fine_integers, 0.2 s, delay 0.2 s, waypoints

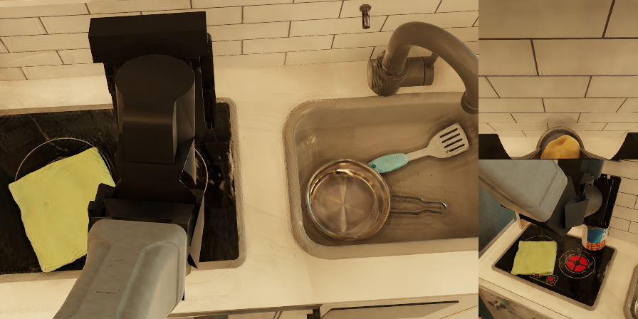R 481 -48 107, 88 0 -48, 0 -100 0, 42. Camera 180 -101 811, 29 -2 -96, -7 -100 0
48126,-4791,10717,-26965,-7,-16033,4160

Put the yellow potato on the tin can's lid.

48755,-4918,10182,-26830,117,-16357,0
